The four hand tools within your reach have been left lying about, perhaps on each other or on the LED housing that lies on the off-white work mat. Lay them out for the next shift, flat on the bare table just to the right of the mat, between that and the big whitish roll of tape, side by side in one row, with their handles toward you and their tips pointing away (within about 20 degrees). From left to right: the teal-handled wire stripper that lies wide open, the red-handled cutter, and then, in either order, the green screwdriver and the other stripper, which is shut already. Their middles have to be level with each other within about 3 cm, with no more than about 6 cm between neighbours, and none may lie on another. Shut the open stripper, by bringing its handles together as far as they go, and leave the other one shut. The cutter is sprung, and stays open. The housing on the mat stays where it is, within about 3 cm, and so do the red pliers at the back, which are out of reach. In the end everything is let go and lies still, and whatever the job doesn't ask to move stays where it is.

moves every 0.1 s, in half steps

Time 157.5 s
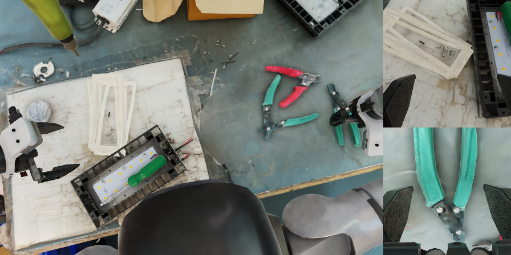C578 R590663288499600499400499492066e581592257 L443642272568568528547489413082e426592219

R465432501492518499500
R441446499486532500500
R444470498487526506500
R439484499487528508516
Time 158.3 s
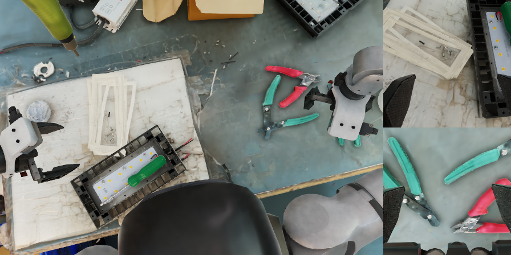C578 R571654289497599484404502528082e578591262 L443642272568568528547489413082e426592219

R413502501480546511500
R419500504482544512500
R427498503486538512500
R439496505488530510500
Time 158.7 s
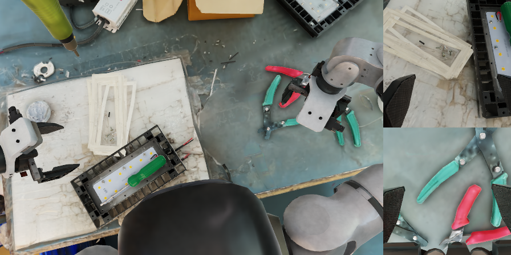C578 R560655290488596476413502550082e577592264 L443642272568568528547489413082e426592219

R457496504493518509500
R463496505495516507500
R467496505497514508500
R465496505497514508500
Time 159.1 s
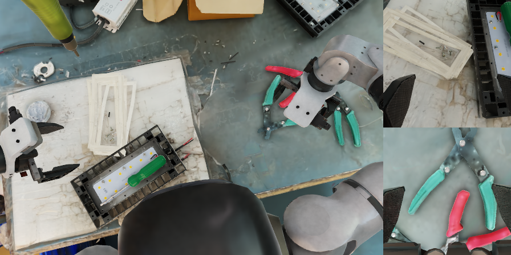C578 R555655290484595475419502559082e576592265 L443642272568568528547489413082e426592219

R467496503497512508500
R471494504497510508500
R473494504497508508500
R473494504497508506500
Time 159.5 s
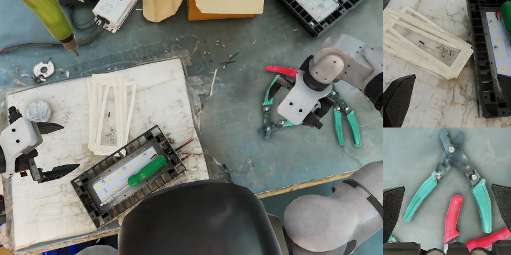C578 R552655291481595474423502563082e576593266 L443642272568568528547489413082e426592219

R473494504497508506500
R475494502499506506500
R479494503499504506500
R484494502
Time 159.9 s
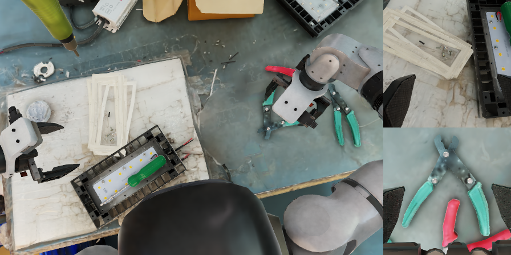C578 R550655290480594473425502566082e576593266 L443642272568568528547489413082e426592219

R488494502
R488494502
R487494504
R488494502
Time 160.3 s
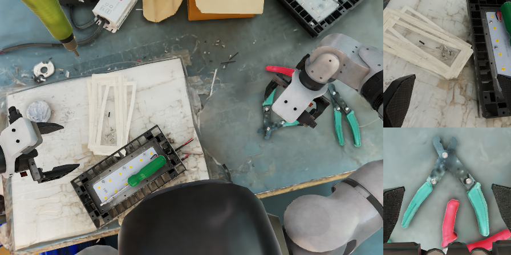C578 R550655291479594473425502566082e576593266 L443642272568568528547489413082e426592219

R490494502
R493496503
R495498503
hold
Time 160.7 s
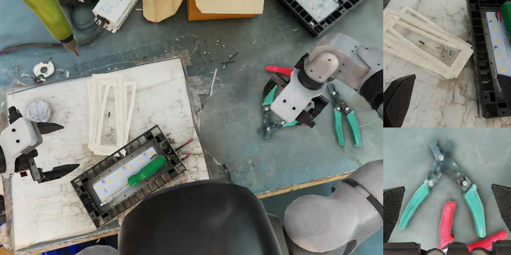C578 R549654291478594473425501566082e576593266 L443642272568568528547489413082e426592219

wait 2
R500520498
R499538494
R503550492
R509552495501502496500
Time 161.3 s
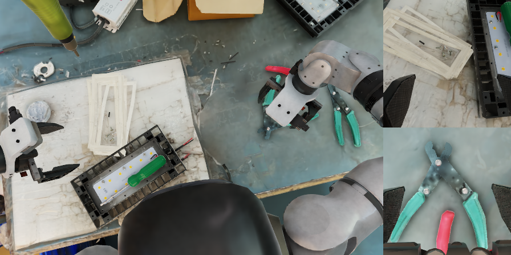C578 R547660290476593473425500566082e575595267 L443642272568568528547489413082e426592219

R510544498
R510538499
R510530499
R510524498
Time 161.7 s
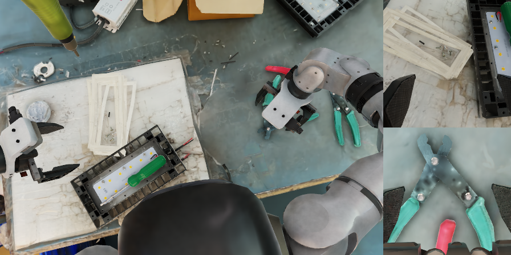C578 R547666290476594474426499567082e574598268 L443642272568568528547489413082e426592219

R511514496
R509508495
R509506495
R509506495
R509506495
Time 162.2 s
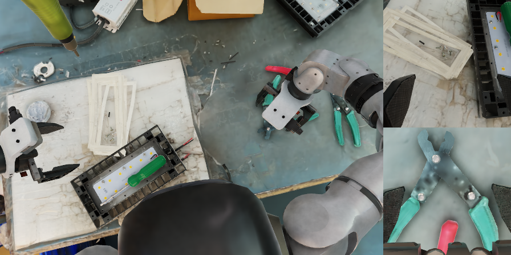C578 R548667290476594474426500567082e574599268 L443642272568568528547489413082e426592219

R507504497
R505504497498500498460
R505504497498500498460
R502502500500500500460
